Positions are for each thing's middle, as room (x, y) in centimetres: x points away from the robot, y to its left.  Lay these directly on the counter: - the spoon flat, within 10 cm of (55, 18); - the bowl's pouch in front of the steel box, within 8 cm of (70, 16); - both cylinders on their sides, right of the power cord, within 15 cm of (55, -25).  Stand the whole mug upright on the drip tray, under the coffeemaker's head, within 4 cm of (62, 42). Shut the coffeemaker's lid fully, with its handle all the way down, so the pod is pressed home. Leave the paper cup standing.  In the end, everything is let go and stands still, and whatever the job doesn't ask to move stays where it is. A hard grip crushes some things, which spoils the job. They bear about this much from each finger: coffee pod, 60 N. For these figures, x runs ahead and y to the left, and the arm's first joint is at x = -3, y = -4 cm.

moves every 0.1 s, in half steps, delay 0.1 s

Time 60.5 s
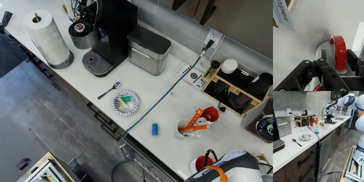C563 R586719256477596519437500422040e486634221

R500498500500500500461
R500498500500500500471
R500498500500500500482
R500498500500500500484
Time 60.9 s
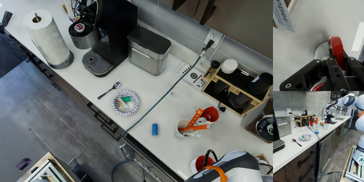C563 R586719256477596519437500422016e486633221

R498498500500500500484
R500498500500500500484
R498498500
R498498500
R498498500
R498498500
R498476500
R496454501
R488428500
R478408498
R470400497
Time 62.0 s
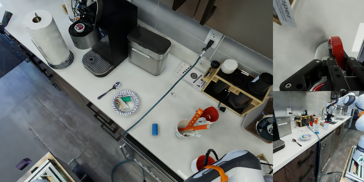C563 R587715256478596518437501422016e485632221

R466402496
R470430499
R474460499
R480484500
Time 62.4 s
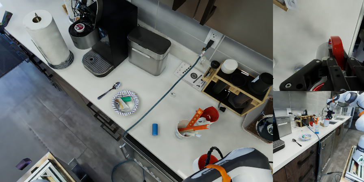C563 R584702256479596518438501422016e482627220

R484496501501502506490
R486498500501502506490
R488496500
R492494501
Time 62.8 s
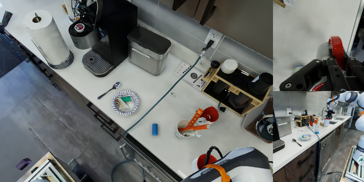C563 R583701256478596518438500421016e481626220

R496494501
R498494502
R500494502
R500496500
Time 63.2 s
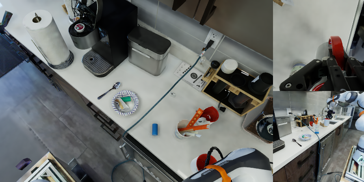C563 R582701256476595518438500422015e481625220

R502496500
hold
hold
hold
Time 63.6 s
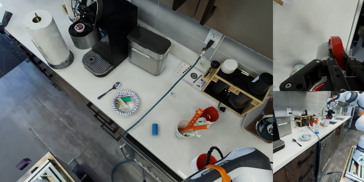C563 R582701256477595518437500422015e481625220

hold
R482476519500504500490
R461450538500506500490
R434422561500510500490
R412406574498512500490
R404416570496510499490
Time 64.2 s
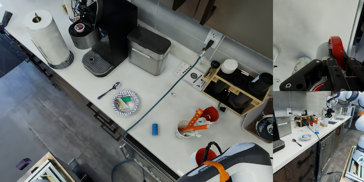C563 R578693262477595521435501424015e477621221

R406434562494510499490
R411454553494510499490
R435480533494508499490
R441490534496508497490
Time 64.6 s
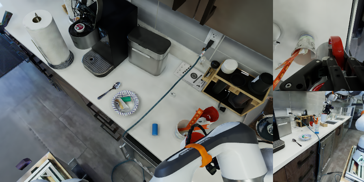C563 R566681273477595521431500427015e467611223

R444496541499510496490
R438494552499510496490
R450496544499508494490
R445498547497508493490
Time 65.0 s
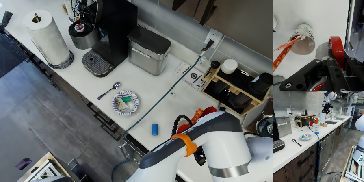C563 R557678280476595522429498430015e461605225

R443500549497510493490
R437502556499512494490
R450504544499510494490
R447504545499510492490
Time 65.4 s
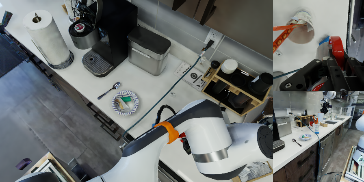C563 R548677289477595522426498432015e454601227

R445506547499510492490
R440506554499510492490
R452506544499508494490
R449506546499508494490
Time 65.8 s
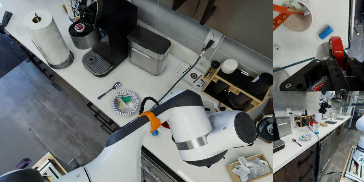C563 R539677297478595522424498435015e447598228

R448506550499510492490
R443506557501510492490
R453504547501508492490
R451502546501510492490
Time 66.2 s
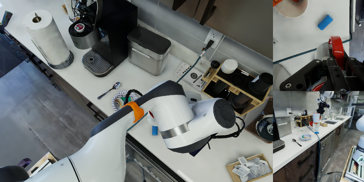C563 R530677305478595523422497438015e442596230

R451502548501510492490
R445502555501510492490
R457502547501508492490
R454502551501510492490
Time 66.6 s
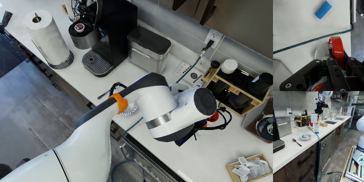C563 R521677313479595523420497440015e436594231

R452502552501510492490
R445502559501510492490
R457500547501508492490
R454500551503508492490
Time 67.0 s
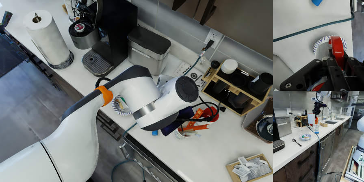C563 R512677321480595523418496443015e432594232

R454500553503510492490
R449502560503512492490
R461500550503510492490
R456502553503508492490
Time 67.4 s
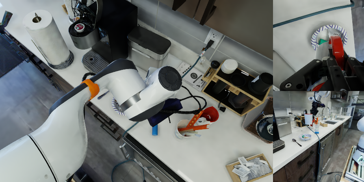C563 R503678329481595523416496447015e429593233

R456504555503510492490
R450506562503510492490
R460506552503508492490
R458508553503508492490
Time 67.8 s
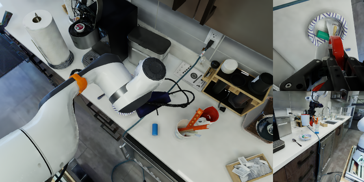C563 R494679337482595524414496450015e427593234

R458512555503510492490
R452514563503510492490
R464512553504508491490
R464516556504508491490
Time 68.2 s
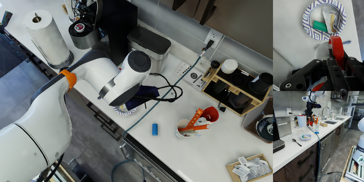C563 R485680345483595524412496453015e425593235

R463522558504508491490
R458528566503508492490
R469524558503506492490
R469528561503506492490
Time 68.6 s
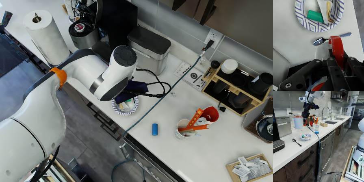C563 R476683352484595525410496457015e425593236

R468530565503506492490
R461532572504506491490
R469526561503504492490
R464526565503506492490
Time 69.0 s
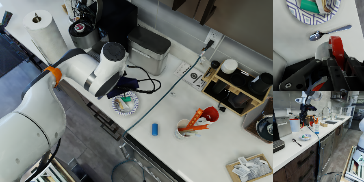C563 R468687359485596525408496460015e427594238

R463526571503506492490
R457530580505508493490
R467522571505504493490
R464520579507504495490
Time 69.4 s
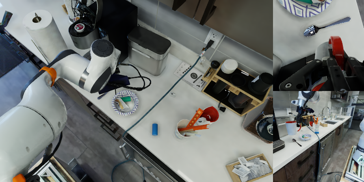C563 R460692365487596525407497464015e429595241

R465518585507504495490
R459518594507506495490
R469514582507504495490
R468514586507502497490
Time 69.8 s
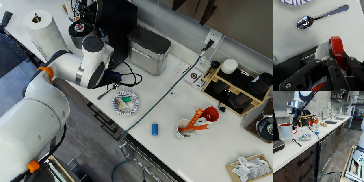C563 R452695373489596525406497467015e432597246

R467514592507500497490
R471512592507500495490
R466514602507498495490
R463514607507498495490
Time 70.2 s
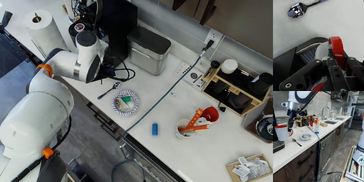C563 R445697381489596525405497469015e436601252

R465514604507498497490
R471520594507498497490
R477524583505498497490
R485524573503498494490
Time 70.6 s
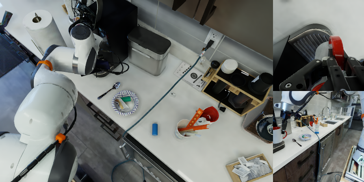C563 R438699392489596526405497469015e438606259

R491520561503498494490
R497522548503498494490
R502522537503498494490
R507522532503498492490
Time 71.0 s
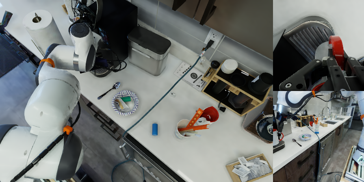C563 R436703397488596526405497469015e439610265

R507522530503496492490
R505520529505496493490
R503520529505498493490
R503518531505498493490
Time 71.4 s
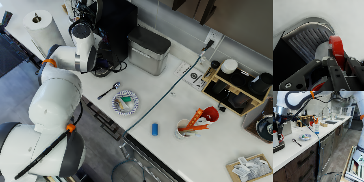C563 R436706398488596525405496469015e440611266

R503512531507498493490
R503508531507496493490
R505508527507496493528
R505508527507496493528
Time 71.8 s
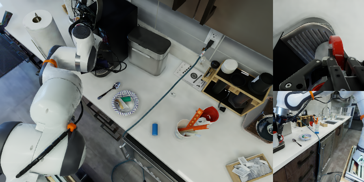C563 R435707398488596525405496469015e440612267

R505508527507496493528
R504510525505496493519
R501514518503498494509
R500514514
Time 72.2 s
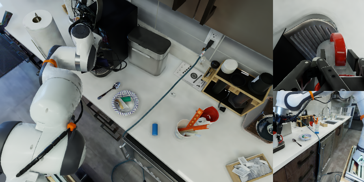C563 R436706400490596527405499468044e440612267

R501512508
R504506503
R504502499
R502498498
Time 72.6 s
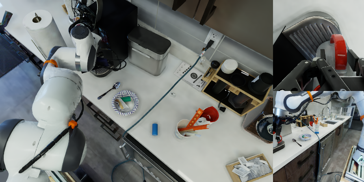C563 R436708402490596528405500468044e440614269

R501496496
R501496496
R501496496
R501496496
R501496496
R501496496
R501498496
R501498496
R501498496
R501498496
R501498496
R501498496
R501500496
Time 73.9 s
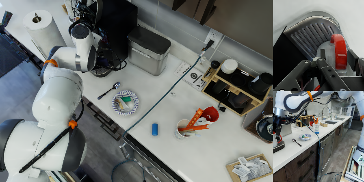C563 R436708402491596528405500468044e440614269

R499502496
R499502496
R499502496
R499502496
R499502496
R499502496
R499502496
R499502496
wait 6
R504462489
R508426479
R513384472509498504500
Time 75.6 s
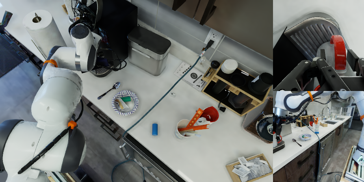C563 R437706401491596527405500468044e440612267

R518354469519498507500
R522344467528496511490
R528344466536494513490
R533346473545494512486
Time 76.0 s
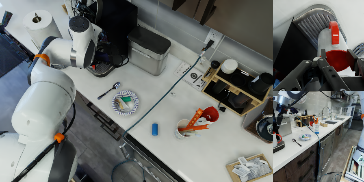C563 R439685398486592536405498469038e437605258

R537350476549494513494
R541354485551496511488
R546356494553498511494
R556364516553498509488
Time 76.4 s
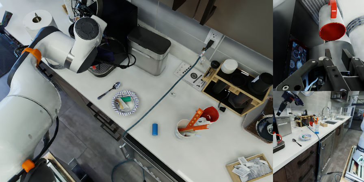C563 R444662395477580556406496467023e430597245

R565370532555498510494
R568396553549498509479
R569416567545498510484
R569426581541496509485
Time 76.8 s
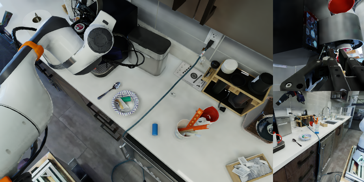C563 R452645397473564572406498467010e427595241

R553442577535496510495
R556450587535496510500
R558454596538496513500
R565452605540496513500
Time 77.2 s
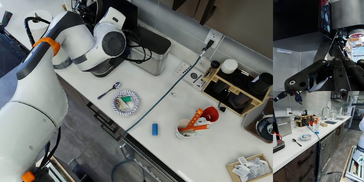C563 R459639404471553580406499466000e434597244

R555460591534496512500
R547466602530498512500
R535470612527498509500
R527472623525500507500
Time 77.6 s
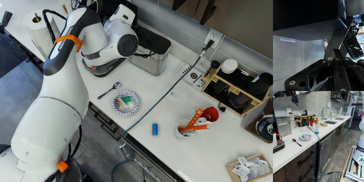C563 R464636414467542585406499465000e444603250

R514484624520500504500
R508496617516502503500
R504504604511502504500
R504506590508504503500
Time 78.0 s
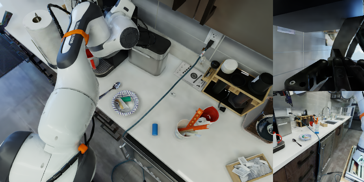C563 R462634427465536587407500463000e448611260

R511506577508504503500
R515506566506506501500
R518508556506506501500
R520508550504506501500
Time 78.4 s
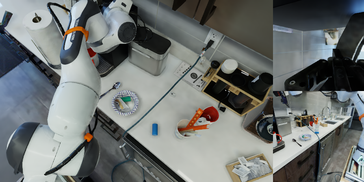C563 R460635435464534587407499462000e449617267

R518510546504506501500
R518510546504504501500
R512512545504504501500
R508514544
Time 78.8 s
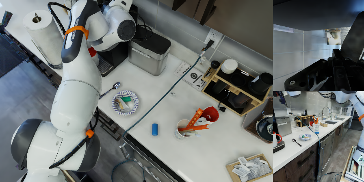C563 R460635438465534587407499463000e448619270

R507514538
R506512534
R505512529
R504510525
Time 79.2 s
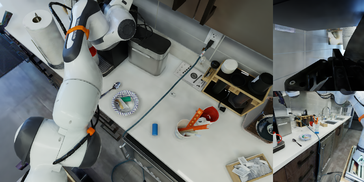C563 R461636440466534588407499464000e448622272

R504510523
R504510523
R504508521
R505504515
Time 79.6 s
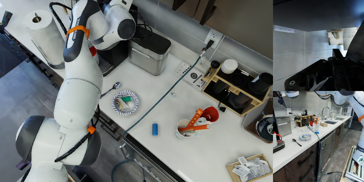C563 R460637442466534588407499464000e448623274

R511498508
R514494500
R513492496
R509496495
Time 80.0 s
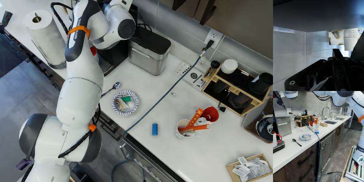C563 R460638444466533588407499464000e448625276

R503498494
R501502496
R501502496
R501502496
R501502496
R501502496
R501502496
R499502496
R499502496
R499502496
R499502496
R497502495
R497502495
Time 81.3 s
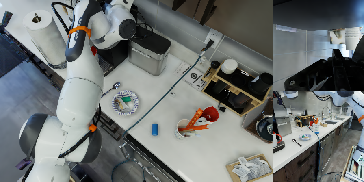C563 R462637444466532588406500465000e448625276

R496500497
hold
hold
hold
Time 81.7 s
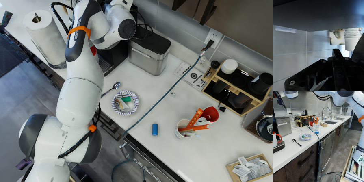C563 R461637443466533588407500464000e448625275

hold
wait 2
R484486485
R467470470
R449458454
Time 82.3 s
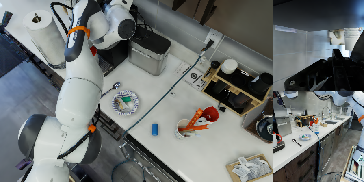C563 R460637443467533588406500465000e448623274

R439452444
R422458435
R413466432
R423480442
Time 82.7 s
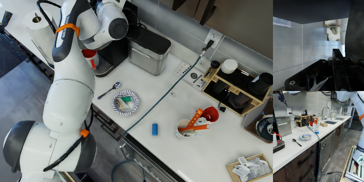C563 R454630437467532589406499466000e446616268

R421494441
R421500439
R432504447
R433514443
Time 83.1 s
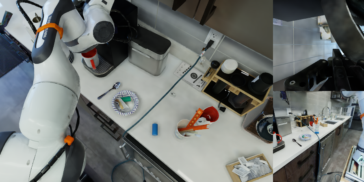C563 R443627429467532589406498465000e441607260

R431520443
R442520449
R442530451
R444538451
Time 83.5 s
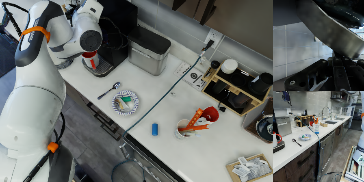C563 R433631422467533588406498465000e437602253

R456528464
R459538466
R461544471
R471528481506498499500
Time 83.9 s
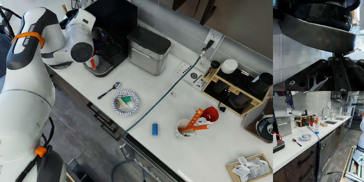C563 R426638416467534588406498466000e434599250

R472542485
R472552487
R475544492
R476552496
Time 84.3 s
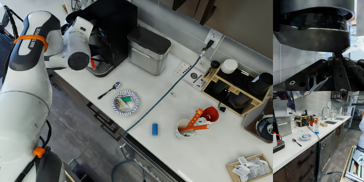C563 R424643413469533589406500467000e434599249

R478558498
R479554502
R481542503
R481552503
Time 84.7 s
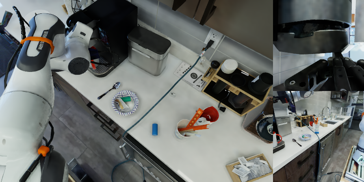C563 R424647412469532589406501467000e436599249

R479560502498494502500
R479566502498494502500
R479572502498494502500
R479578502495494503500
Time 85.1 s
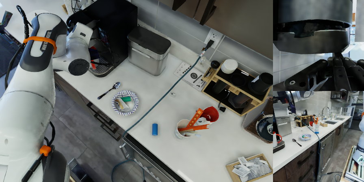C563 R424647412469531590406502467000e436600249

R478582500495494503500
R478588500493494503500
R478586498493494503500
R478586496492494501500
